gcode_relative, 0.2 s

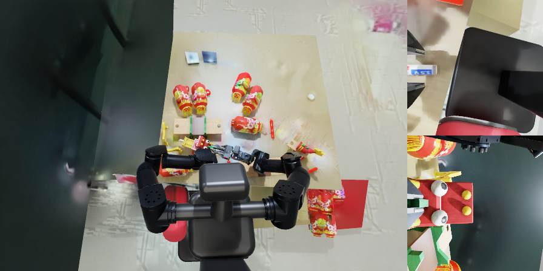R 351 -9 136, 36 93 -8, 93 -36 0, 10. L 191 -11 29, -27 -6 -96, -19 98 0, 36. Camera 32 51 1326, 32 0 -95, -3 -100 -1

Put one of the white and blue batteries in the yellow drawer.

T1 G91 G1 X0.0 Y0.0 Z0.0 A0.0 B0.0 C0.0 S0.0
T2 G91 G1 X-1.9 Y0.3 Z-7.0 A0.0 B0.0 C0.0 S35.6
